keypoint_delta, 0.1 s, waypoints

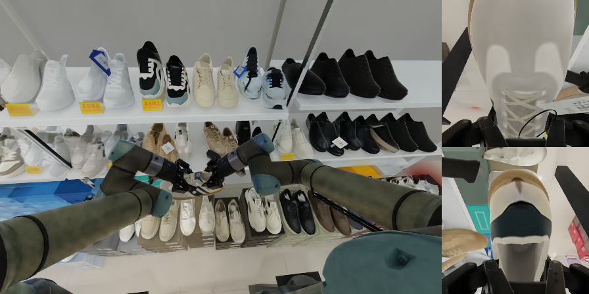R -49 617 339, -69 72 -6, 8 -1 -100, 55. L -89 624 334, 70 71 6, -8 0 100, 61. Camera 795, 3 76 65, 100 -4 0

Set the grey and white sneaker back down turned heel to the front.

R500500498504499464496501544 L500500501498501525501500472
